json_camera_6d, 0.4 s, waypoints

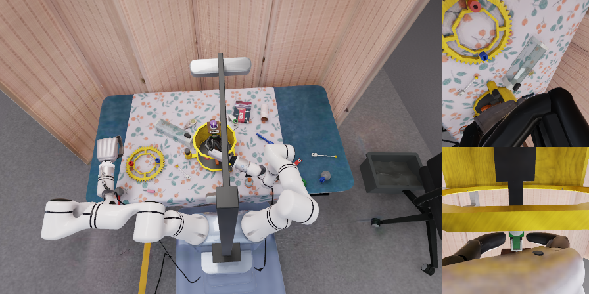R -28 -47 1190, -14 -85 51, -99 12 -7, 28, tips -8 97 120, -22 121 148, -26 82 95, -39 82 75, -57 86 66. L -444 -1 1128, 42 -11 90, -17 -98 -4, 0, tips 11 98 103, 37 112 135, 39 81 90, 54 82 79, 65 87 60. Camera 1245, -2 -48 -88
{"right": {"position": [-0.028, -0.047, 1.190], "rotation": [0.006, 0.512, 0.859, -0.990, 0.125, -0.068], "gripper": 0.028, "thumb": [-0.008, 0.097, 0.120], "index": [-0.022, 0.121, 0.148], "middle": [-0.026, 0.082, 0.095], "ring": [-0.039, 0.082, 0.075], "little": [-0.057, 0.086, 0.066]}, "left": {"position": [-0.444, -0.001, 1.128], "rotation": [-0.893, 0.136, 0.428, -0.169, -0.985, -0.039], "gripper": 0.000, "thumb": [0.011, 0.098, 0.103], "index": [0.037, 0.112, 0.135], "middle": [0.039, 0.081, 0.090], "ring": [0.054, 0.082, 0.079], "little": [0.065, 0.087, 0.060]}}

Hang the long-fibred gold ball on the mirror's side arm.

{"right": {"position": [0.017, -0.034, 1.174], "rotation": [-0.084, 0.576, 0.813, -0.996, -0.053, -0.066], "gripper": 0.035, "thumb": [-0.008, 0.097, 0.120], "index": [-0.022, 0.120, 0.148], "middle": [-0.026, 0.082, 0.095], "ring": [-0.039, 0.082, 0.075], "little": [-0.057, 0.086, 0.066]}, "left": {"position": [-0.444, -0.001, 1.128], "rotation": [-0.893, 0.136, 0.429, -0.169, -0.985, -0.039], "gripper": 0.000, "thumb": [0.011, 0.098, 0.103], "index": [0.037, 0.111, 0.135], "middle": [0.039, 0.081, 0.090], "ring": [0.054, 0.082, 0.079], "little": [0.065, 0.087, 0.060]}}
